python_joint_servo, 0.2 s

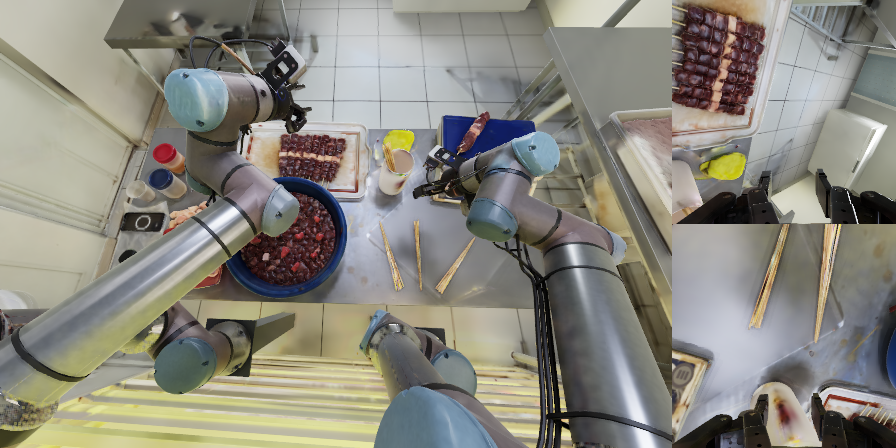R joints 63 -97 122 -116 -69 -43, 470 -285 179, 19 31 -93, -32 92 24, 44. L joints 54 -89 107 -158 -82 50, 622 56 368, 69 -34 -64, 73 26 64, 44. Camera 166 -49 812, 30 3 -95, 4 -100 -2
right.servo_j([1.103, -1.693, 2.127, -2.029, -1.202, -0.756])
right.gripper.move(0.044)
left.servo_j([0.936, -1.546, 1.873, -2.761, -1.428, 0.877])
left.gripper.move(0.044)

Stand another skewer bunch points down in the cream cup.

right.servo_j([1.194, -1.612, 2.186, -2.027, -1.511, -0.447])
